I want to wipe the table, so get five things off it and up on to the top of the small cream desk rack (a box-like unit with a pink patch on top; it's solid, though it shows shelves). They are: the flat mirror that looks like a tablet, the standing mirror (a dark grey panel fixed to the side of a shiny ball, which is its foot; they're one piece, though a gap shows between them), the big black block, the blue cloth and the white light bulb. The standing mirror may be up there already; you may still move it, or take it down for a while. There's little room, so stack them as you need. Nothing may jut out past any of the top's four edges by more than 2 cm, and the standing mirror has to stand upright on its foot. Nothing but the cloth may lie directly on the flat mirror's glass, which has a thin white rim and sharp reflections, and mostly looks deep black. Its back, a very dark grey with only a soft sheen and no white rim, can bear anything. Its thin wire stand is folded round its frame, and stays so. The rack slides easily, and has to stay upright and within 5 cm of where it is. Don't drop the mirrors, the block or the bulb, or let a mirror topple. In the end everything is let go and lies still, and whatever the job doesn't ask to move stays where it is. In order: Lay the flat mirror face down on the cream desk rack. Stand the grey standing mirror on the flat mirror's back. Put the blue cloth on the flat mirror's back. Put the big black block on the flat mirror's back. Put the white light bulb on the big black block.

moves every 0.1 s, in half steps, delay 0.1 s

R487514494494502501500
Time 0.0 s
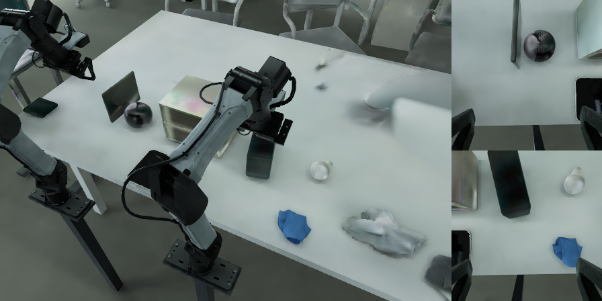C547 R523650406518589541590501457098 L384648470519588543590502457098

R474528488486504502500
R438556479470502500460 L500500502
R407572471457498498460 L500498502
R383582462448492489463 L516508502504504497500
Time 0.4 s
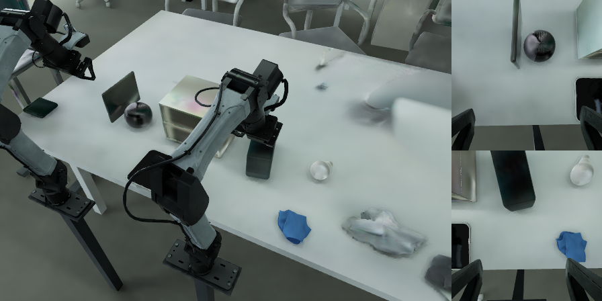C547 R514659407515594531592498461059 L384648470519588543590502457098

R382586452445492480483 L534516499505508495500
R384586450448490463491 L573540485507522493500
R390586449452488450500 L605548473510532488500
R394586453462482435500 L628556461514542484500
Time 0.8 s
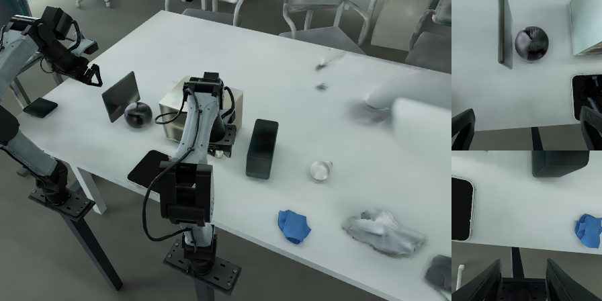C547 R489674404523597509596479481042 L393657467524589538585500447098

R399588458473478425500 L636556462515544480500
R401584460488470415500 L641558465513546478500
R404576465503462411500 L649556466513548476500
R407568473520452412500 L654556463510550472500
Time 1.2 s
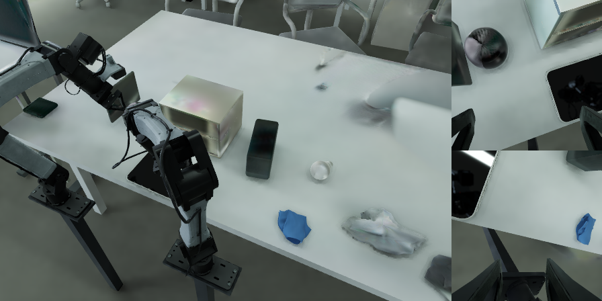C547 R465692398554584507583445511042 L413672459537588531568498426098

R409562483530442415500 L658560461508552473500
R406556493542432425500 L660568461504554473500
R401554502547424433500 L660572459502556473500
R394554509553414448500 L655574457502558473500
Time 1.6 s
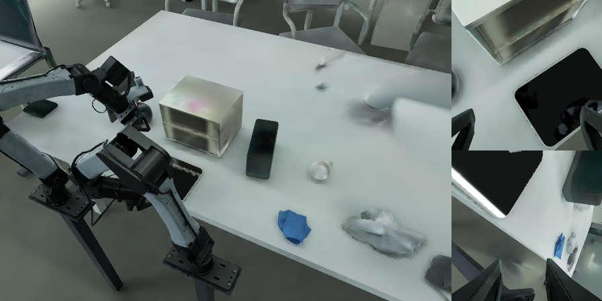C547 R447708393574554540547416527042 L435686451549585519545493411098

R385554517555408458500 L653576456504560473500
R395552525546414469500 L633582458502554475500
R407552530539422476500 L614588461501548480500
R440534529528444482500 L577570471500536484500
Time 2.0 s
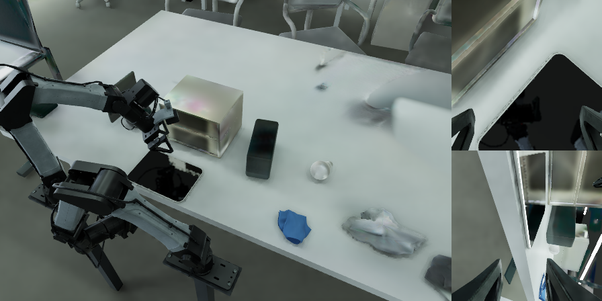C547 R434720393559532574521405524042 L452702445556583505524490403098

R461520524520462485500 L553548476498526486500
R476500516512476486500 L532516483498516488500
R485490508508484487500 L524500486500512488500
R488486504504488485500 L518496485499510492500
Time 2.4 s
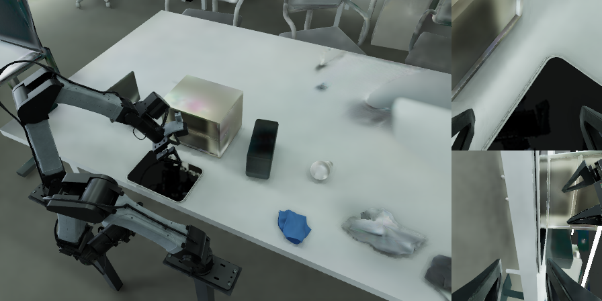C547 R429725396547524585516403518042 L459711443558581500515489402098

R492486503504490485500 L512498484497510494500
R492486501504490485500 L510500482497510496500
R494486501502490486500 L510500484497510496500
R496486501502492486500 L508500487497508496500
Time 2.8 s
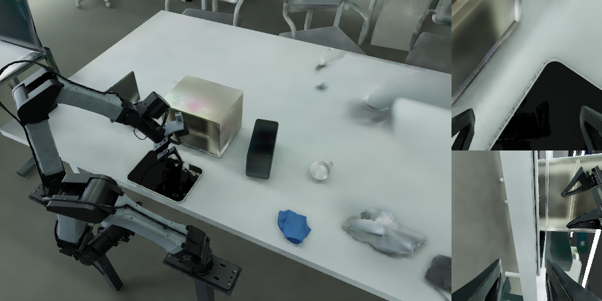C547 R428725396545522586515403517042 L460710442560580499513489401098

R498486500500496488500 L505502491498506498500
R502488500500498488500 L501502496
R504492499499500490500
R506494499499500494500
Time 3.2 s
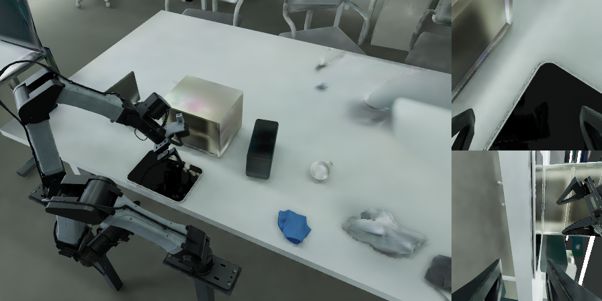C547 R427724396544520588510402517042 L460711441560580497510488401098

R504498499
hold
hold
hold
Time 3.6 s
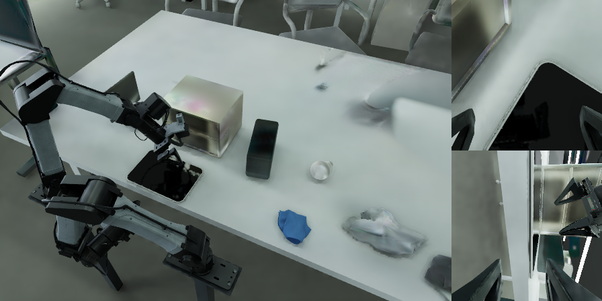C547 R428724396544519588509402517042 L460710441560580497510488401098

L502506502500498498500
L505512503501498496500
L504532499
L502548498
L499554496
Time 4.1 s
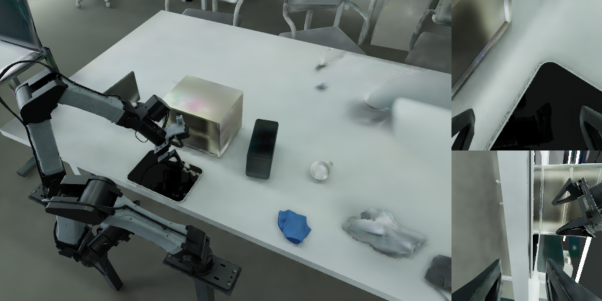C547 R428724396544519588509402517042 L460715441561579497510488401098

L499548496500498500500
L502530498
L501514496
L496504486
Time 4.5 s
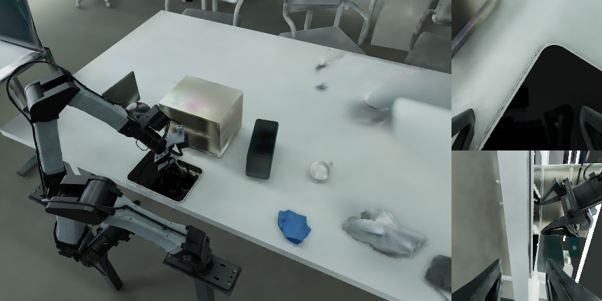C547 R428724396544519588509402517042 L459722439560580496509488401098

L489502477
L479500465500494500500
L469500452496492503500
L461500443495492505500
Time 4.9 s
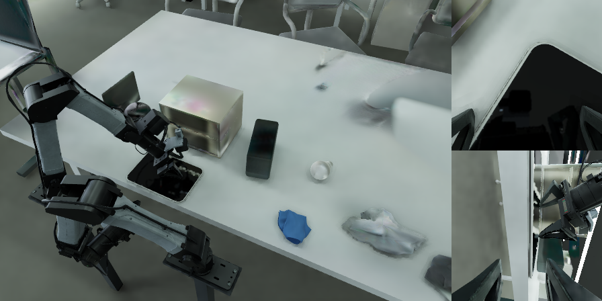C547 R428724396544519588508402517042 L459722436563578496507490401098

L457500442495490507500
L458502449495490507500
L462502459497490508500
L467498481495490511500
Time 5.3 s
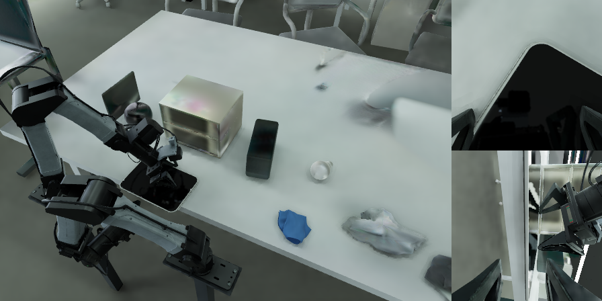C547 R428724396544519588508402517042 L455722425563578494505489401098

L471492494496490513500
L475468506495490511500
L479444509497490510500
L492430515501490504500
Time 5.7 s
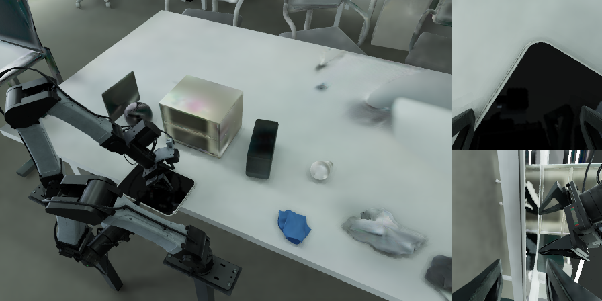C547 R428724396544519588508402517042 L452721423559580493506487401098

L507420519502492498500
L503444518502492498500
L496466513500492502500
L494478511500492502500
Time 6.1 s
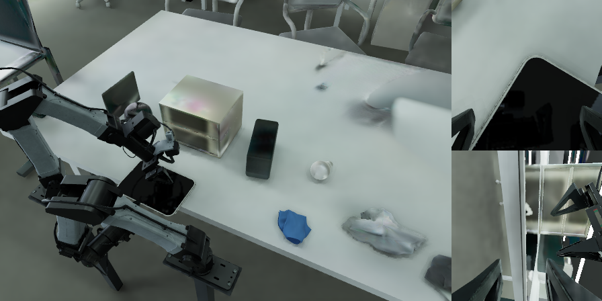C547 R428724396544519588509402517042 L453714424561579494506488401098

L496476513502492500500
L500474514502492498500
L500472514502492498500
L502474516502492498500
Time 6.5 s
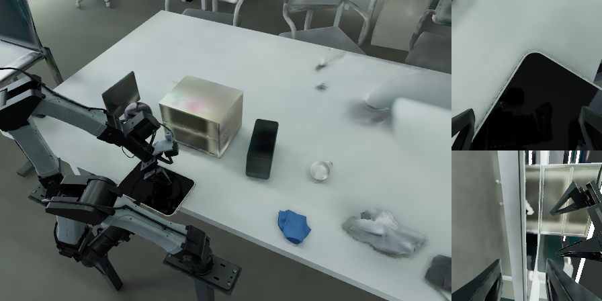C547 R428724396544519588509402517042 L452713423560580493506487401098

L502482514504492497500
L499494510502494500500
L497502505
L496504503
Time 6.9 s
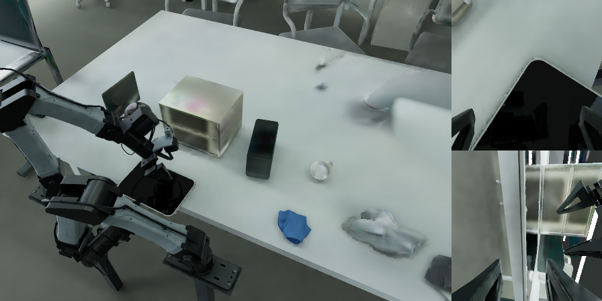C547 R428724396544519588509402517042 L453710425561579496509488401098

hold
hold
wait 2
R499502506 L486496512500496500500
R500504514 L469488523500492500500
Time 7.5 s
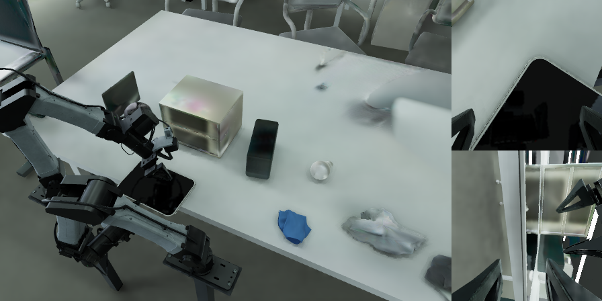C547 R428724396544519587509402517042 L453710426561579496510488401098

R506506527 L437470552502480498460
R510508541 L409460568503472495460
R515504548 L388454579505464493471
R509498551505498503500 L382452580505462493491
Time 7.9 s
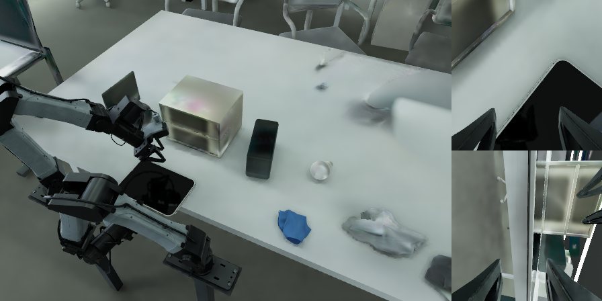C547 R430726399547520586507402519042 L444702437565576509525490404057

R500490540507496505500 L382452578505462495495
R492486531507494507500 L386452577503462495500
R489484522507494507500 L390454577505464495500
R488482516507494505500 L396446580507464493500
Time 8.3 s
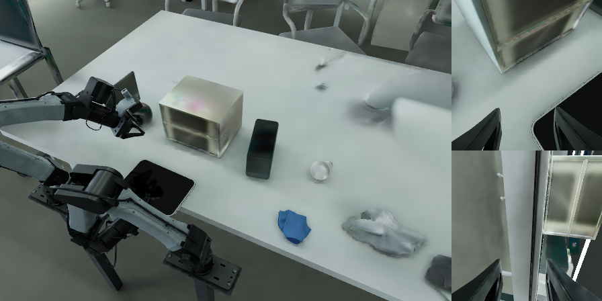C547 R434727403548521585507402520042 L421690457561570536556494417050

R488474514511494505500 L401430587513464492500
R490468514512496502500 L407420594517464490500
R490460514514496502460 L408420602521464491500
R490454514516496498460 L409424610521464493500
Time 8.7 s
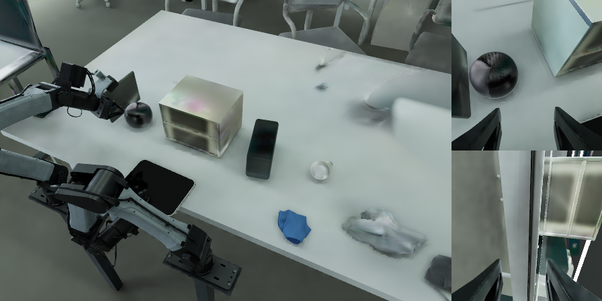C547 R434726403547520586507402519020 L401679474550564558577497437050

R488456514516496500481 L423448610520470495500
R491472507510500499491 L437470612518474495500
R493482507506500497493 L464490588514486496500
R493490505504500499494 L484496569512494498500
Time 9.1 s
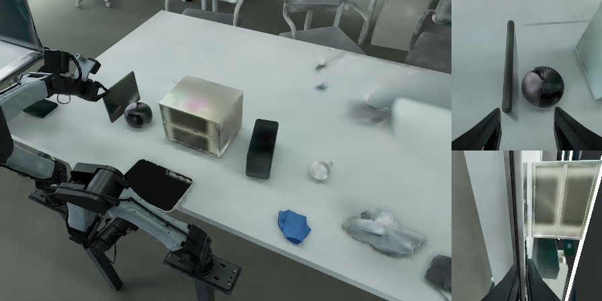C547 R433721404545514588506401513007 L388675488539561568587499451050

R493496505504500499494 L499488547512500498500
R493496505 L505482534512502498500
R493498505 L506480525512502498500
R495500507 L505482521510502499500
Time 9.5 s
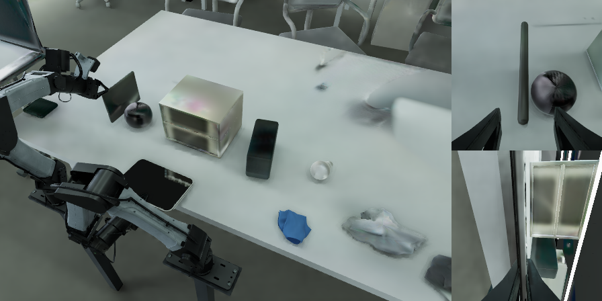C547 R432720404546514588506401512007 L386676492538561570588499453050

R495500505 L507484521510502499500
R497500505 L507484519508502499500
R497500505 L505486518508502499500
R497500505 L506492511
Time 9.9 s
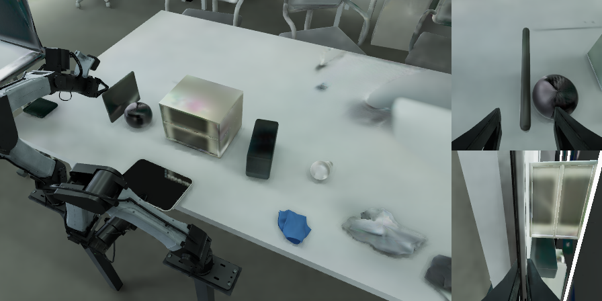C547 R432720405546513588506401512007 L386675494538559571588500453050

R499500504 L505496505
hold
L504502497
L504502497
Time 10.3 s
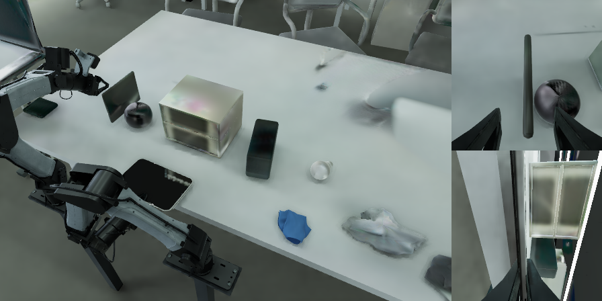C547 R432720405546513588506401511007 L387674495538557573588501453050

L504502497
hold
hold
hold
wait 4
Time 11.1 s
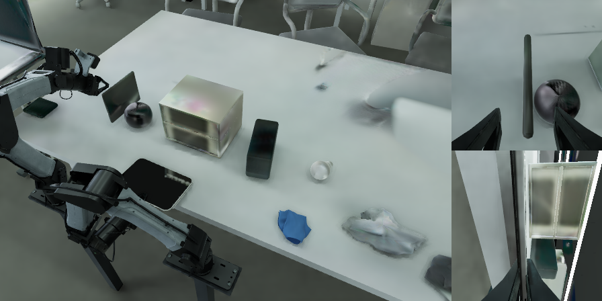C547 R432720405545512588506401511007 L387674495538557573588501453050

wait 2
R502484500497500496494 L503506508502502500500
R502468500497500494494 L504512516
R499430504502498498494 L510532529504502499500
R494390511505496503494 L514548538
R487358522514500530494 L518566540
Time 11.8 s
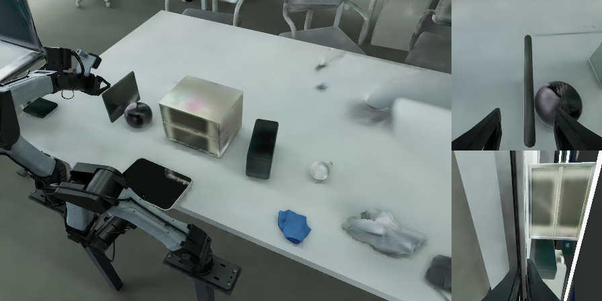C547 R431717406545513588508401510007 L387677499539556573588501453050

R482346529524502551494 L523578535
R481360535532506578494 L520570527500500500500
R477376536537510600494 L513554522
R470384541542508619494 L504532516502496502500
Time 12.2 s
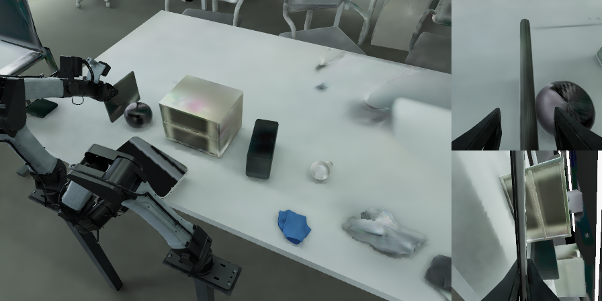C547 R430700410545516588534406500007 L391688503541558571587499450050

R464386546547508631494 L501524506
R468386547546506637494 L498518500
R475392548544506635494 L498520498
R481396549544506637494 L495522495496496503500
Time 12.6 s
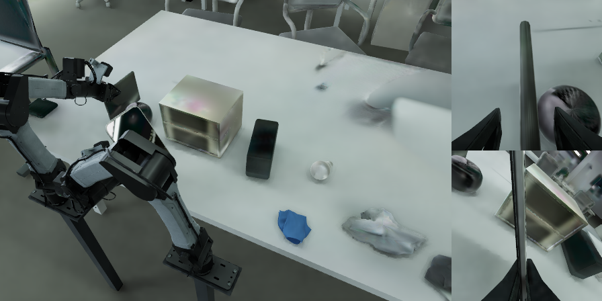C547 R428682417536525590586453479007 L392688505542556572587500450050

R479392553545504641494 L495524495494496503500
R484390559547506643494 L495524495494496503500
R489384564550508646494 L495524495494496503500
R498380571554512652494 L495522495496496503460
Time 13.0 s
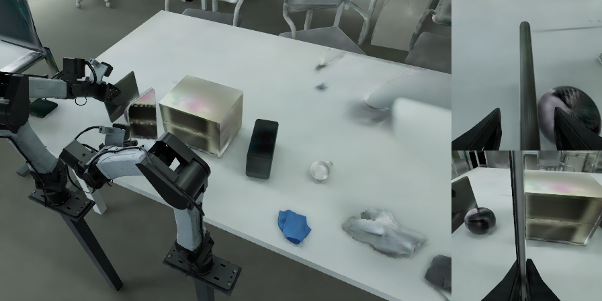C547 R430673423528528592595505470007 L392689505541556572587500450050

R507380574559514655494 L495514495498496502460
R523384575567516656494 L498504498500498502469
R533386576575518657494 L498502500500498502486
R545402572582520648494 L498502498498500500486
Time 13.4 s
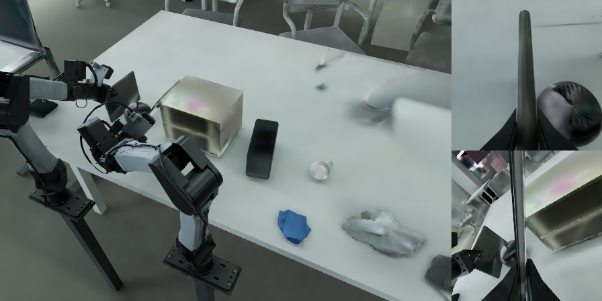C547 R438665436526522594563570466007 L392691504541557571587500451014

R552410569589522641494 L498502498498500500486
R554438567581520616494 L497494494496500501490
R552470567570518591494 L497484490494500501490
R549484562551512561494 L497458492
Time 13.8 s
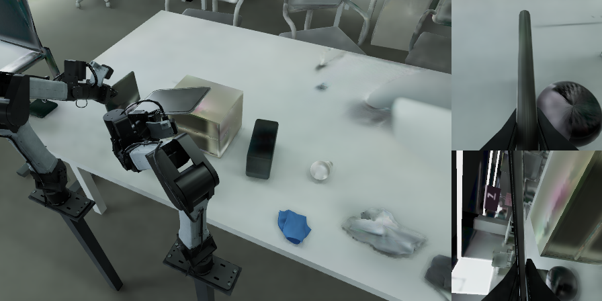C547 R451666447539509592517597483007 L392691504540557571587500451014

R547486558539506545494 L497434494496500501490
R536478551533500532494 L497424496500500500490
R527480547530494526494 L500418500508500499490
R510478539525490521494 L505420503512502496490
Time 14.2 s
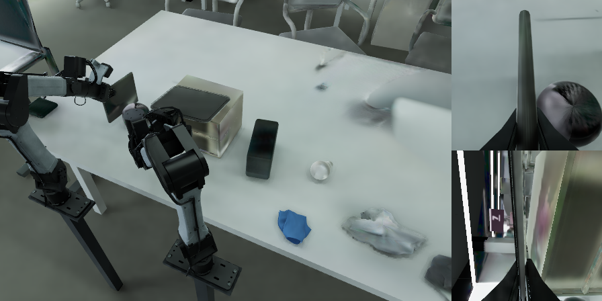C547 R461672453548509587507599487007 L391691503538563568588499453014

R499476533525486517494 L507422509516504496490
R487466524522486515494 L510422511517504493490
R481464519522486513494 L510422513519504493490
R478462513520486511494 L510422513519504493490
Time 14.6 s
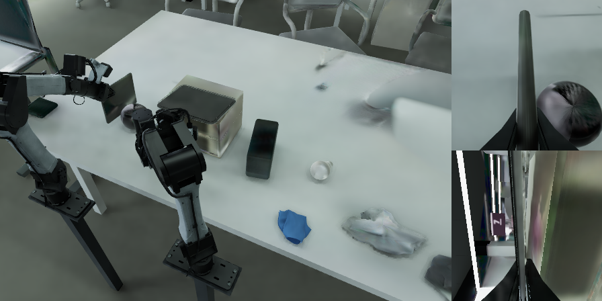C547 R465675457549508587503599489007 L390690503536564567588499453014

R478462513520486511494 L510422513519504493490
R480460513520486509494 L510424515519504493490
R480460513520486509494 L510432517521504493490
R481460511520488509494 L510450515517504493490
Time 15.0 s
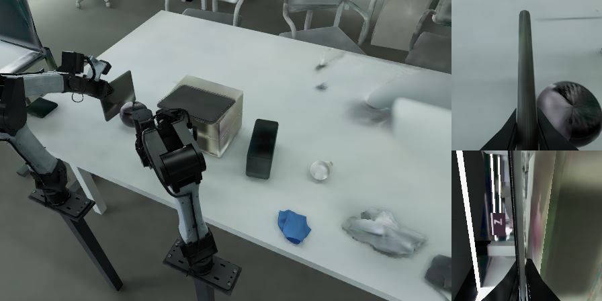C547 R464675457547508588502599490007 L390684503536562570589500454014

R485462508518490510494 L509474509509504495490
R491468505515494508494 L509490507505504495490
R496472503513498506494 L507494507504504497490
R498478500509500505494 L505494507
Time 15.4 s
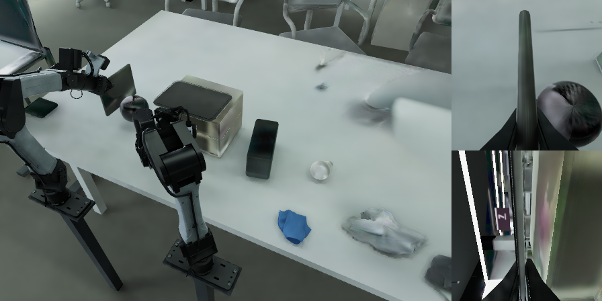C547 R463672458543505590500600495007 L391681503538559571588500452014

R500484500507500503494 L503496508
R500490500 L501498506
R500490500 L501502504
R500494500 L500506502
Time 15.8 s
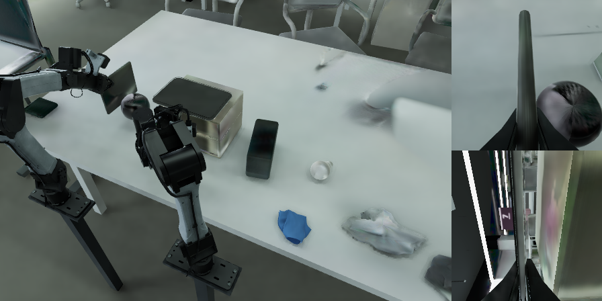C547 R462671458543503590499600497007 L391680504540558572587500452014

R500494500 L498508500
R500494500 L498508500
R500496500 L498508500
R500494500 L500508500
R500496500 L500508500
R500496500 L498506500
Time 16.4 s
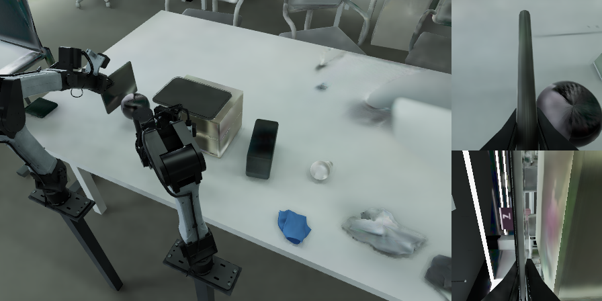C547 R462671458543503590499600497007 L391680504539558571587500451014

R500496500
R500496500
R500496500
R500500502
R503504504504500501494
R505520509
R506534515
R509554517
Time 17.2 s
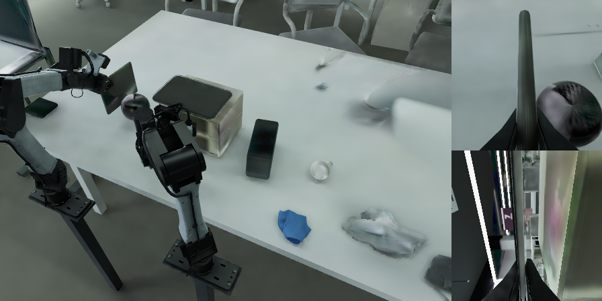C547 R463670459544501590497600501007 L391680504539558571587500451014

R504570516493498497494
R501560508493498497494
R500550502493498497494
R500542500
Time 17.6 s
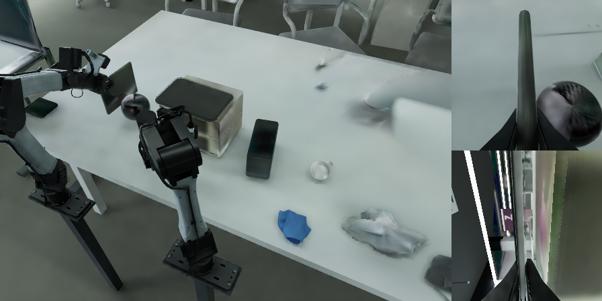C547 R464674461544501590498600500007 L391680504539558571587500451014

R502542500493498497494
R502542498493498497530
R502542498493498497530
R502544498491498495521
